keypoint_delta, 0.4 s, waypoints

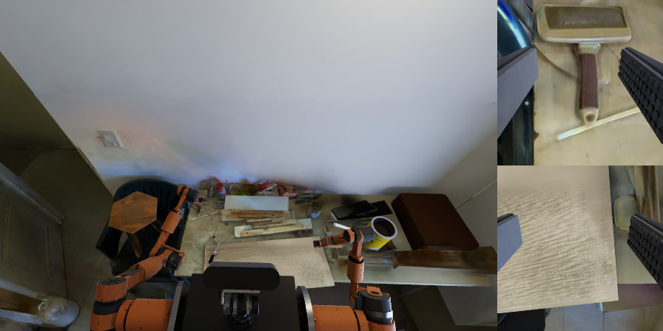R 398 1137 441, 0 97 25, 100 1 -2, 72. L -329 1232 762, 1 93 37, 100 0 -3, 56. Camera 1319, 1 75 66, 100 -1 0

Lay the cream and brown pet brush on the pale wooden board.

R499501499499500499499500499 L508572511499500503490500495
